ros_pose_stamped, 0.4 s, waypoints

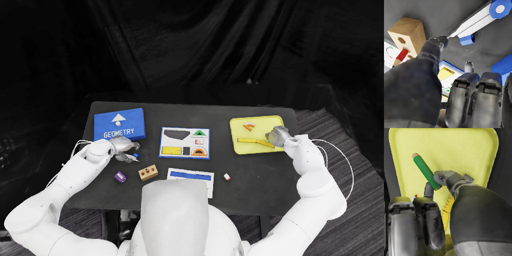R 553 -471 54, 56 -33 -76, -62 -78 -12, 10, tips -40 -88 194, -40 -103 194, -22 -77 99, -3 -78 93, 16 -85 82. L 456 266 61, -5 -13 -99, 95 -31 -1, 50, tips -53 64 200, -53 122 199, -28 75 100, -8 77 94, 9 86 86. Camera 78 -28 1154, 43 -1 -90, -1 -100 0
right_pose: {position: {x: 0.5527, y: -0.4714, z: 0.0536}, orientation: {x: 0.880, y: -0.327, z: 0.339, w: 0.060}}
right_gripper: {position: 0.0099}
right_thumb: {thumb_x: -0.0398, thumb_y: -0.0875, thumb_z: 0.1935}
right_index: {index_x: -0.0399, index_y: -0.1034, index_z: 0.1941}
right_middle: {middle_x: -0.0223, middle_y: -0.0771, middle_z: 0.0987}
right_ring: {ring_x: -0.0027, ring_y: -0.0781, ring_z: 0.0930}
right_little: {little_x: 0.0159, little_y: -0.0850, little_z: 0.0825}
left_pose: {position: {x: 0.4557, y: 0.2663, z: 0.0611}, orientation: {x: 0.808, y: 0.586, z: -0.057, w: 0.038}}
left_gripper: {position: 0.0499}
left_thumb: {thumb_x: -0.0532, thumb_y: 0.0635, thumb_z: 0.1997}
left_index: {index_x: -0.0535, index_y: 0.1225, index_z: 0.1988}
left_middle: {middle_x: -0.0276, middle_y: 0.0749, middle_z: 0.0999}
left_ring: {ring_x: -0.0079, ring_y: 0.0769, ring_z: 0.0940}
left_little: {little_x: 0.0094, little_y: 0.0859, little_z: 0.0862}

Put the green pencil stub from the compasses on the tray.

right_pose: {position: {x: 0.5510, y: -0.4773, z: 0.0503}, orientation: {x: 0.882, y: -0.302, z: 0.355, w: 0.072}}
right_gripper: {position: 0.0000}
right_thumb: {thumb_x: -0.0400, thumb_y: -0.0871, thumb_z: 0.1938}
right_middle: {middle_x: -0.0223, middle_y: -0.0772, middle_z: 0.0986}
left_pose: {position: {x: 0.4556, y: 0.2664, z: 0.0612}, orientation: {x: 0.807, y: 0.586, z: -0.057, w: 0.038}}
left_gripper: {position: 0.0518}
left_thumb: {thumb_x: -0.0531, thumb_y: 0.0638, thumb_z: 0.1997}
left_index: {index_x: -0.0533, index_y: 0.1221, index_z: 0.1987}
left_ring: {ring_x: -0.0078, ring_y: 0.0768, ring_z: 0.0942}
left_little: {little_x: 0.0094, little_y: 0.0860, little_z: 0.0861}
